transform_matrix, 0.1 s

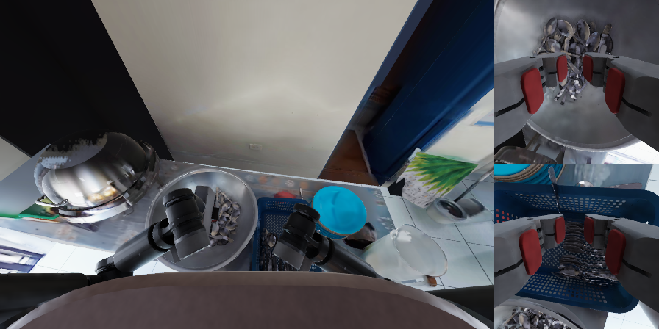R 287 -239 177, 12 -25 -96, -99 2 -13, 35. L 367 144 228, 29 0 -96, -95 10 -29, 30. Base. Head 0 50. Camera 78 0 943, 63 0 -77, 0 -100 0
right matrix: -0.052 -0.991 0.122 0.287 -0.968 0.019 -0.252 -0.239 0.247 -0.131 -0.960 0.177; gripper: 0.035
left matrix: -0.099 -0.952 0.290 0.367 -0.995 0.103 -0.002 0.144 -0.028 -0.289 -0.957 0.228; gripper: 0.030
base: 0.000 0.000 0.000
head: 0.000 0.878

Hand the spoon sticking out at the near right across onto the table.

right matrix: -0.059 -0.991 0.119 0.287 -0.961 0.024 -0.275 -0.247 0.270 -0.131 -0.954 0.177; gripper: 0.032
left matrix: -0.099 -0.952 0.291 0.367 -0.995 0.103 -0.001 0.144 -0.029 -0.290 -0.957 0.228; gripper: 0.028
